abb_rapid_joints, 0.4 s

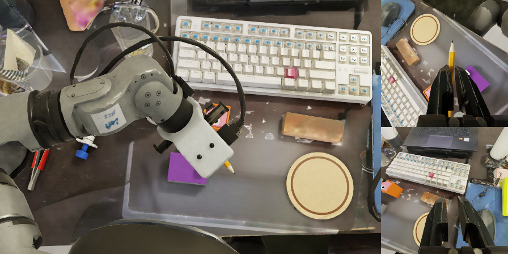R joints -8 -49 -44 -37 32 87 46, 263 -264 192, 74 29 -61, 33 -94 -5, 15. L joints -71 50 -60 -19 -19 20 -65, 205 -24 138, -25 -58 -78, -74 63 -23, 7. Camera 100 0 729, 23 3 -97, 14 -99 0
T_ROB_R: MoveAbsJ [-7.8,-48.7,-43.9,-37.1,31.8,87.3,45.9], vmax, fine, tool0;
T_ROB_R: g_MoveTo 15.4;
T_ROB_L: MoveAbsJ [-71.1,49.9,-60.5,-18.7,-19.3,19.7,-65.4], vmax, fine, tool0;
T_ROB_L: g_MoveTo 6.8;

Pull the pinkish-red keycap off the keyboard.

T_ROB_R: MoveAbsJ [-23.8,-48.3,-28.0,-25.1,58.2,91.9,5.8], vmax, fine, tool0;
T_ROB_R: g_MoveTo 14.5;
T_ROB_L: MoveAbsJ [-63.6,58.5,-54.5,-21.4,-24.6,15.9,-61.0], vmax, fine, tool0;
T_ROB_L: g_MoveTo 0.0;
